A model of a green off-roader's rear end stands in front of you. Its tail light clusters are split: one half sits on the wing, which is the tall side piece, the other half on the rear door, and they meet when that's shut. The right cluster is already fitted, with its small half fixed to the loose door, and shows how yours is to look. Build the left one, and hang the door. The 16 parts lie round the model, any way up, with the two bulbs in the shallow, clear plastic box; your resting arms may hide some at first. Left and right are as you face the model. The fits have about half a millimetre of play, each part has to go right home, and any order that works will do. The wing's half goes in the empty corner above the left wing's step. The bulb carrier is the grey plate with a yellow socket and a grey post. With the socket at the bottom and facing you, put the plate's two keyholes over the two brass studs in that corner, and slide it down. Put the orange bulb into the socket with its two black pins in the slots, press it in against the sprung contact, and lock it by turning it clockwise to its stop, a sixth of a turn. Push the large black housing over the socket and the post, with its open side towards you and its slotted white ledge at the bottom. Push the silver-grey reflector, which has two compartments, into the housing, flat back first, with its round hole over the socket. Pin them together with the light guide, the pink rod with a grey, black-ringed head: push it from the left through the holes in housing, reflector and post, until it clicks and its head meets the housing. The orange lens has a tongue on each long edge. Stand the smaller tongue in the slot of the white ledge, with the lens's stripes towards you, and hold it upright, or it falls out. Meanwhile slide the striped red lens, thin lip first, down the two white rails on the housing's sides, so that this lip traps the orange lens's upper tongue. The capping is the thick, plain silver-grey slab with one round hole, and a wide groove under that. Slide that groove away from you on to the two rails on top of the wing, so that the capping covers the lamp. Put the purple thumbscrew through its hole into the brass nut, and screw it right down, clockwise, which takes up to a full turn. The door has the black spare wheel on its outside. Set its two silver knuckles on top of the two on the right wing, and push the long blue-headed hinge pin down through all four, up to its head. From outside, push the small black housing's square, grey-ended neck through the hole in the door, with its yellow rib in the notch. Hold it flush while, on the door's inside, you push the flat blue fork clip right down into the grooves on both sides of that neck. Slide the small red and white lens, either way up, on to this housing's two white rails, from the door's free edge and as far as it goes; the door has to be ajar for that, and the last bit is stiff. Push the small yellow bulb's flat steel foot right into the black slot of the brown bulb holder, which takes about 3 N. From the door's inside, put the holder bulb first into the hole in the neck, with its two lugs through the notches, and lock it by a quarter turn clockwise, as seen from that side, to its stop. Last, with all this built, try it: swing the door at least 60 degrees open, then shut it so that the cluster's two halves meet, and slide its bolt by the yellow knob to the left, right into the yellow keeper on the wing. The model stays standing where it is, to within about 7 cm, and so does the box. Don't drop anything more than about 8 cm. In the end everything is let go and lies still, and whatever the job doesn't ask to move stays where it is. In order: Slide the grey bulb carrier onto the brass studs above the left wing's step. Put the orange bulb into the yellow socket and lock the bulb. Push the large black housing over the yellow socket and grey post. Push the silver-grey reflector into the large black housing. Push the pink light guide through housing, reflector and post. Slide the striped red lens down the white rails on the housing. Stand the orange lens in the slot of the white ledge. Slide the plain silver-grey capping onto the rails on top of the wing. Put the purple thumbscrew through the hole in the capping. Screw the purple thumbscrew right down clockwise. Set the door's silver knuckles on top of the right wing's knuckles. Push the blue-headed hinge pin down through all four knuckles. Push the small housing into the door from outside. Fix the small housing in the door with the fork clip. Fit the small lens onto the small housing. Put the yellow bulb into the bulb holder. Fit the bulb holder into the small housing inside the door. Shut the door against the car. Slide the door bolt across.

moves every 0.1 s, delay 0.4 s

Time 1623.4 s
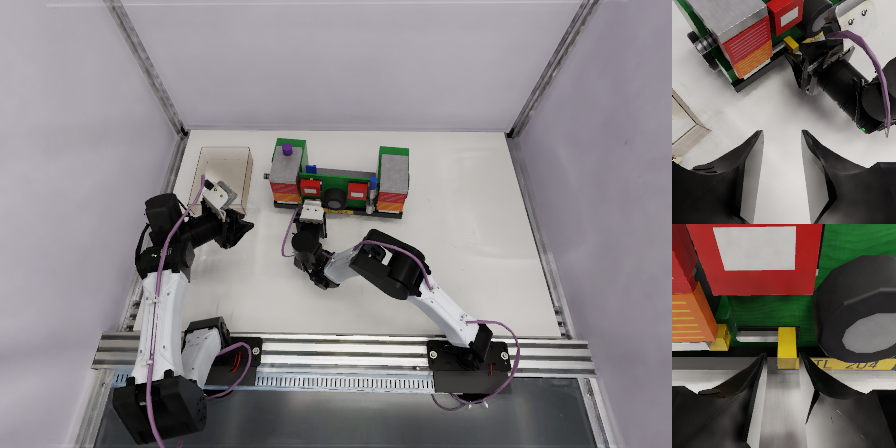C560 R487726396511497599599491489028 L451689357569534563567500426032

R502501502
hold
hold
hold
hold
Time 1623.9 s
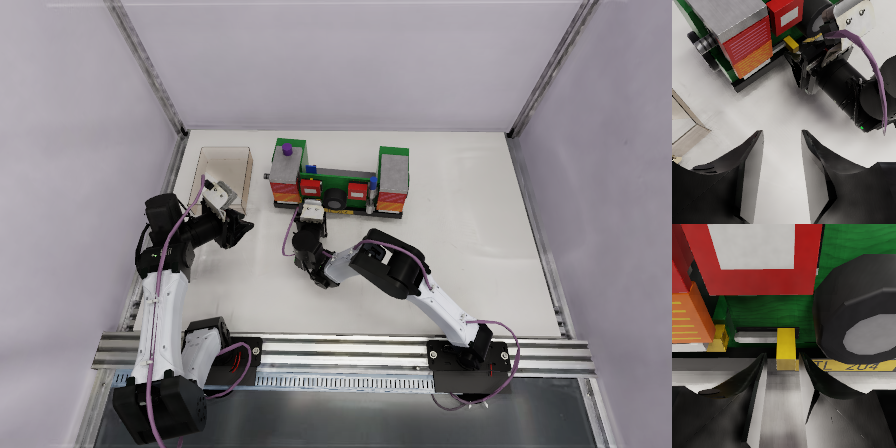C560 R487726396511497599599491488028 L451689357569534563567500426032

R500499500500500499472
R500499500500500499472
R500499500500500499482
R500499500500500499487
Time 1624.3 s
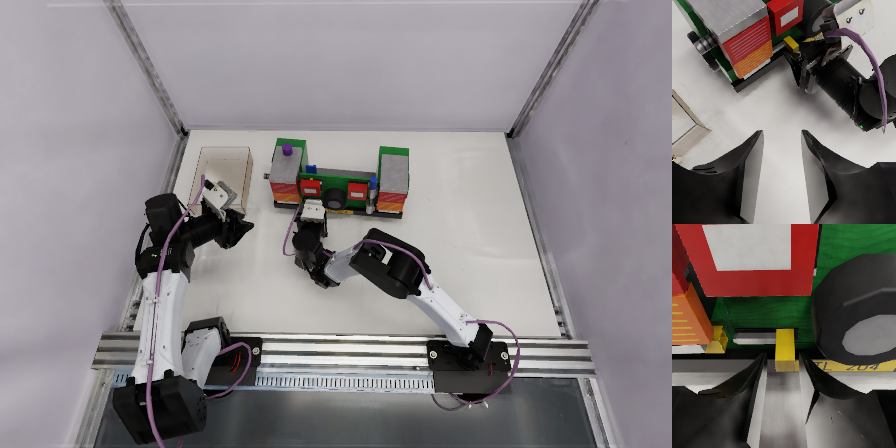C560 R487726397511497599599492488028 L451689357569534563567500426032

R500500500500500499487
R500500500500500499487
hold
hold
